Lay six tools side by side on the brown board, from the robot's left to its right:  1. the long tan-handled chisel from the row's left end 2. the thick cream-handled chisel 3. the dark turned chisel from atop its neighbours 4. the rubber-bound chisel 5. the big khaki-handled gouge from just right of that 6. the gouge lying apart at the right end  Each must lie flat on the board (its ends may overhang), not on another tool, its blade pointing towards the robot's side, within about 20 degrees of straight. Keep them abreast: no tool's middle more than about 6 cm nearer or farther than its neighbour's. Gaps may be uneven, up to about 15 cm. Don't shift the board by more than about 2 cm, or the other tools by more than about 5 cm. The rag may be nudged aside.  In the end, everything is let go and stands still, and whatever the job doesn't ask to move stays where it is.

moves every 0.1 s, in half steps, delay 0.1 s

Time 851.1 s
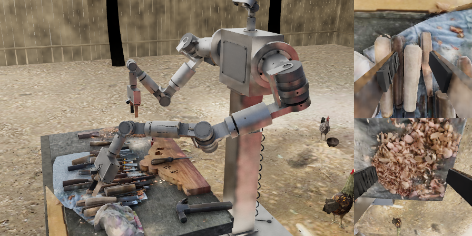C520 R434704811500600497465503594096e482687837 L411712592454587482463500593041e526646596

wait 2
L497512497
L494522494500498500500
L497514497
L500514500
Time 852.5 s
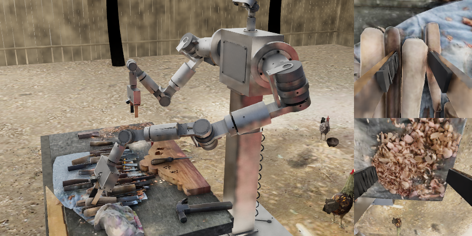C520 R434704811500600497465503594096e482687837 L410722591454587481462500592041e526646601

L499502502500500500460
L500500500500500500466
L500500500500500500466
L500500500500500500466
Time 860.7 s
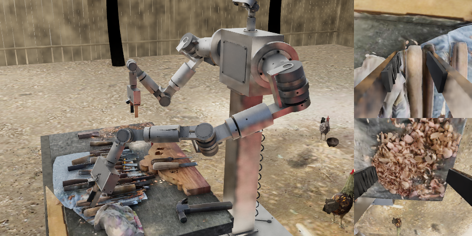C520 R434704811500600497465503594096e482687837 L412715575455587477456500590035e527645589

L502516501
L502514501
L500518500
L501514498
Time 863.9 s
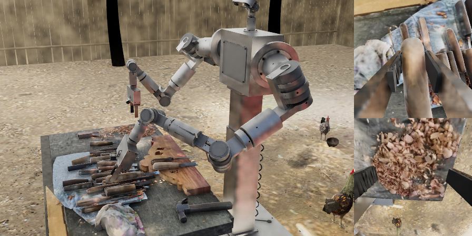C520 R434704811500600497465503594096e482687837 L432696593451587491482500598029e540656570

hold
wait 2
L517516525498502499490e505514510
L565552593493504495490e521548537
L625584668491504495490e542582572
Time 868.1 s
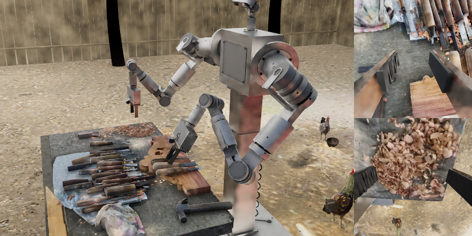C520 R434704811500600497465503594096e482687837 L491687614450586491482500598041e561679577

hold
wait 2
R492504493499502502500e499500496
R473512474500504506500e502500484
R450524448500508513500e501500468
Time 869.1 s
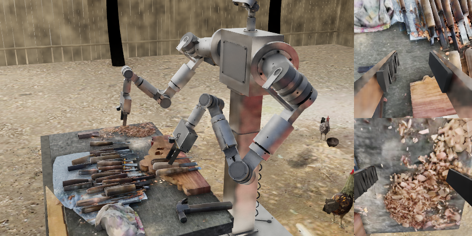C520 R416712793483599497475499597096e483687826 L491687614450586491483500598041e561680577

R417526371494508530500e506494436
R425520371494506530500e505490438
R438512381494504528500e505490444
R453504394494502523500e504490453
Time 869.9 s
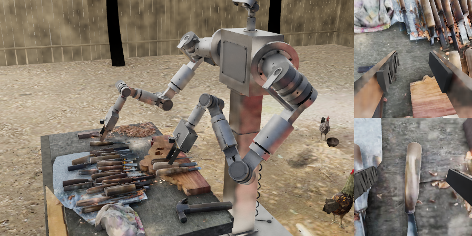C520 R391717752451587492483500599096e484684807 L491687614450586491483500598041e561680577

hold
hold
hold
R500506500500498500460
R501514503500498500460
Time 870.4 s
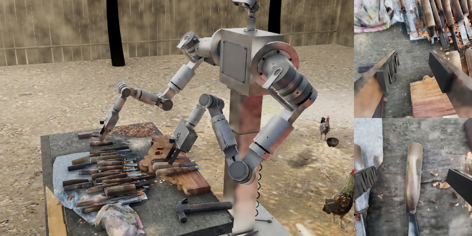C520 R391718751451586491483500599084e484684807 L491687614450586491483500598041e561680577

R503518503500498500473
R503518503500498500485
R503520503501498498494
R501522503
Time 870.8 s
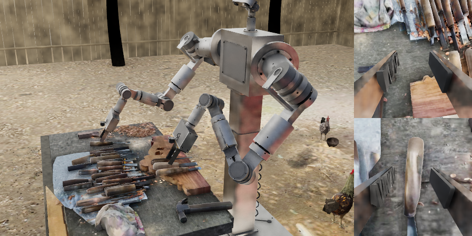C520 R392721752450586491482500598048e485685809 L491687614450586491483500598041e561680577

R499520502
R502520501
R502516501
R500514500
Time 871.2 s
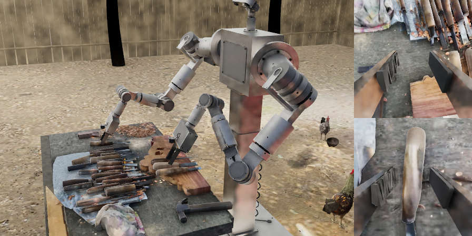C520 R392725752451587491481500598047e486686809 L491687614450586491483500598041e561680577

R500510500
R502508501
R500504500500500500460
R500502500500500500460
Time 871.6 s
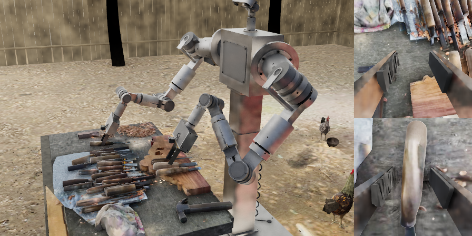C520 R392727752451587491481500598038e487686810 L491687614450586491483500598041e561680577

R500500500500500500472
R500500500500500500473
R500500500500500500473
R500492500
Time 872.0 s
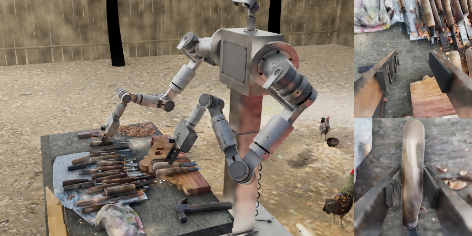C520 R392727752451587491481500598028e487686810 L491687614450586491483500598041e561680577

R500484500
R500464500
R500448500
R520442490499496502490
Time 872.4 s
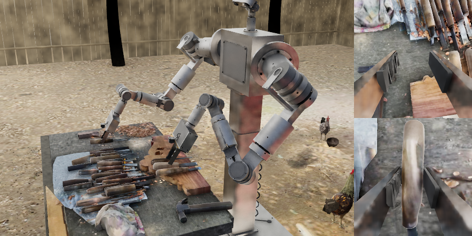C520 R392722752451587491481500598028e486685809 L491687614450586491483500598041e561680577

R543440481499492502490
R557446476500488500490
R563452473500488500490
R565454472500488500490
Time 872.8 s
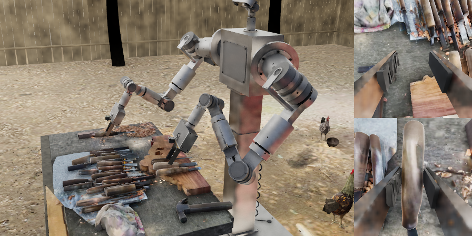C520 R402710748452587488475500597028e487685807 L491687614450586491483500598041e561680577

R565454472500488500490
R535474485500494500490
R506494496
R500500500
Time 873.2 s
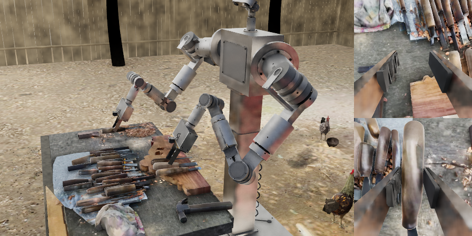C520 R412703744453587485470500595028e490686804 L491687614450586491483500598041e561680577

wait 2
R531514484e521508495
R610544446504500499490e573524479
R697564413506498500490e629536465
R743552402e661532466
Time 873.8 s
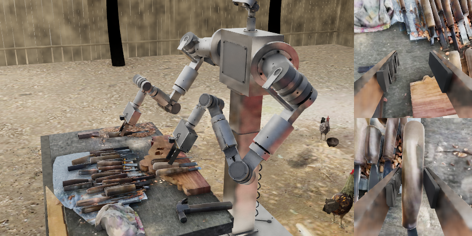C520 R428709737452587487470498595028e500689801 L491687614450586491483500598041e561680577

R732526415496498501490e652518471
R657506446492500499490e603508484
R563502478e541502493
R512500496
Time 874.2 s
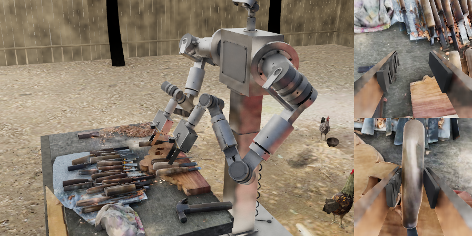C520 R466714722452587485470500595028e525693797 L491687614450586491483500598041e561680577

hold
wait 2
R500512500
R500522500502498501490
R502520501
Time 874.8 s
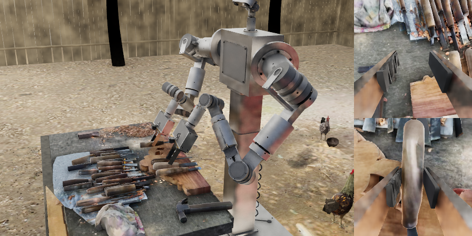C520 R467715722452586485470500595028e526693797 L491687614450586491483500598041e561680577

R500516500
R500512500
R502510501
R500506500500500500516
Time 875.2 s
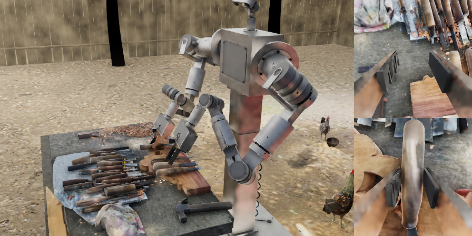C520 R467718722452587485469500595028e527693798 L491687614450586491483500598041e561680577

R500502500500500500516
R500500500500500500509
hold
hold
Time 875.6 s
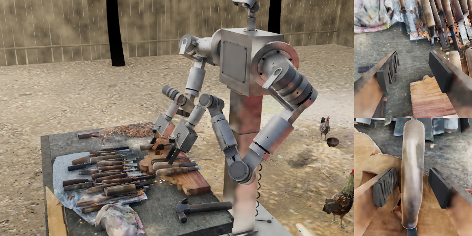C520 R467719722452587485469500595045e527693799 L491687614450586491483500598041e561680577

hold
R500492500
R500484500
R494460498
R487438495499502502500
R458436481496502511500
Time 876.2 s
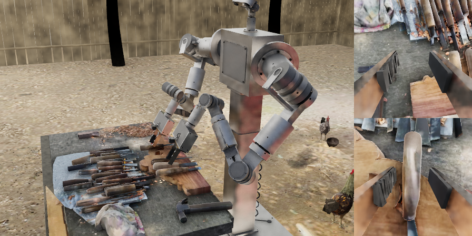C520 R467713722452587485469499595044e525692796 L491687614450586491483500598041e561680577

R434442470493502519500
R459468485496502511500
R491492497
hold
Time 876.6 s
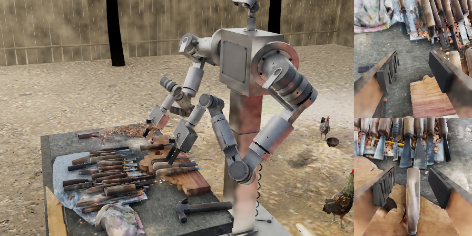C520 R458704718445582483471500596044e520690791 L491687614450586491483500598041e561680577

hold
R494500498e494498498
R479504486502498501500e486494493
R460510475e473488486
R442514465503498503500e462484480
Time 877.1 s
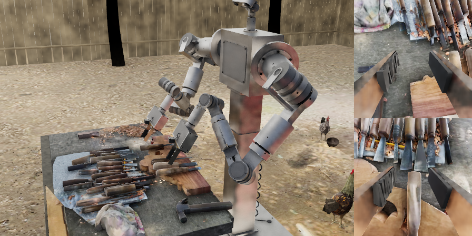C520 R455704716445582483470499595044e517689790 L491687614450586491483500598041e561680577

R426516459e454478475
R414518455503498503500e446472472
R405520451e439466470
R398520453502498501500e435460468
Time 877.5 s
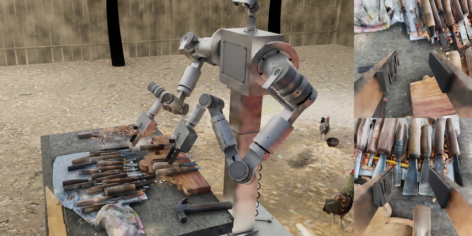C520 R438709706443581484469496595044e507684785 L491687614450586491483500598041e561680577

R394518458e435454468
R396518463e434450470
R401516467e436448471
R405512475499502497500e440446472
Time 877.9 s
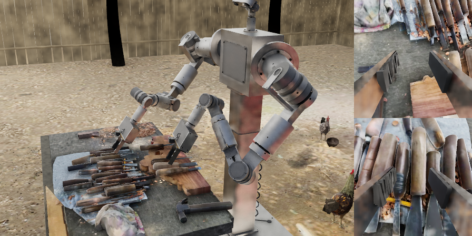C520 R416713697443581484468496594044e494674779 L491687614450586491483500598041e561680577

R414508480497504497500e445446476
R424506486e452450481
R436502490497502497500e459456485
R449500495e468462489
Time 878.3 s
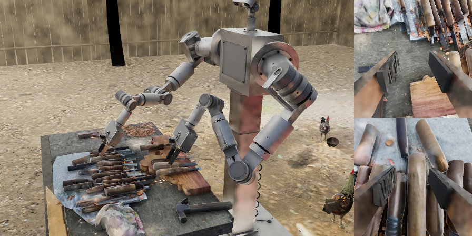C520 R399715693444582484469498595044e483664774 L491687614450586491483500598041e561680577

R465500498498502499500e477472492
R482500498e487484495
R492500499e494492498
hold
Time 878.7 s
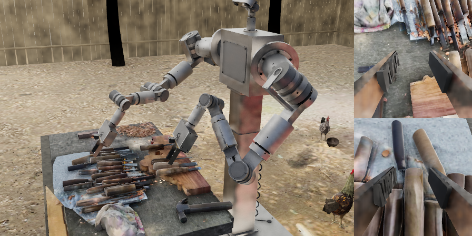C520 R392716692445582483470500595044e478659773 L491687614450586491483500598041e561680577

hold
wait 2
R501512503498502499500
R503524503
R503518503
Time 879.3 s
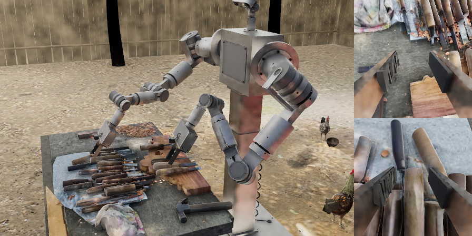C520 R392717692445582483471501596044e478659773 L491687614450586491483500598041e561680577

R501514503
R500520500
R500522500
R500520500
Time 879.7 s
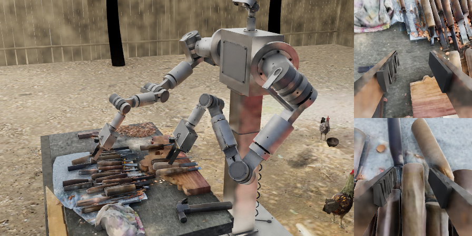C520 R392721693445582483471501596044e479660774 L491687614450586491483500598041e561680577

R500516500
R502514501
R502512501
R500512500e507496492
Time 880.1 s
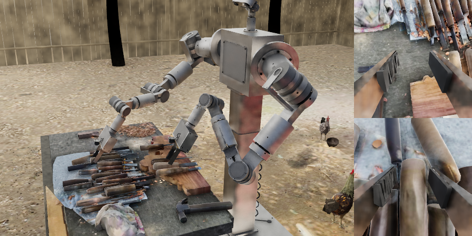C520 R392724693445582483471501596044e479660773 L491687614450586491483500598041e561680577

R501506498500500500460e508494490
R505502498501500498460
R502500501501500498466
R500500500500500500466
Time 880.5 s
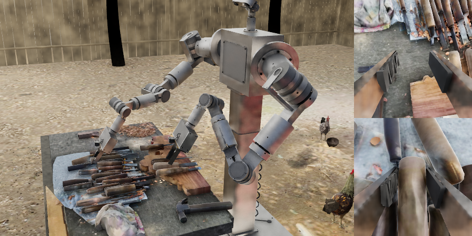C520 R393726693445582483471500596035e480659773 L491687614450586491483500598041e561680577

R500500500500500500466
R500492500
R500484500
R503458499
R504436499
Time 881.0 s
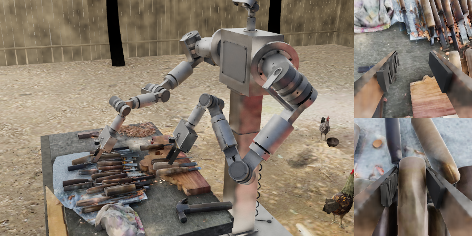C520 R393722693446582483471500596035e481660773 L491687614450586491483500598041e561680577

R533434503
R564438510
R577446510499498502490
R580448509
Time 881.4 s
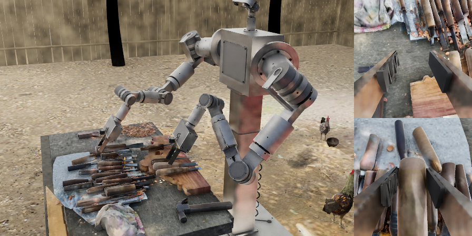C520 R400710694446582484472500596035e484663774 L491687614450586491483500598041e561680577

R547472506
R511494500
hold
hold
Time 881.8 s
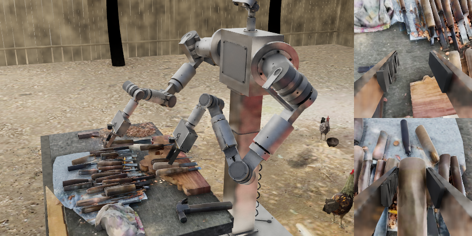C520 R410704696445582483471500596035e489668775 L491687614450586491483500598041e561680577

hold
R520506503e511510504
R569522508504498501490e542536513
R630540516e580560526
R672544523e607572538
R685534528e614566543
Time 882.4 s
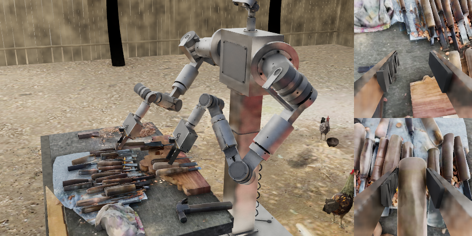C520 R429708698444582484470499595035e501677779 L491687614450586491483500598041e561680577

R665522527498498499490e600550540
R608512519e567530528
R542506508e528510512
R508502501
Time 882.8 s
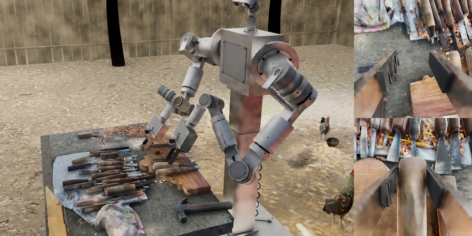C520 R457712703445582483469499595035e518686785 L491687614450586491483500598041e561680577

hold
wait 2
R500510500499500497490
R500520500
R499520502
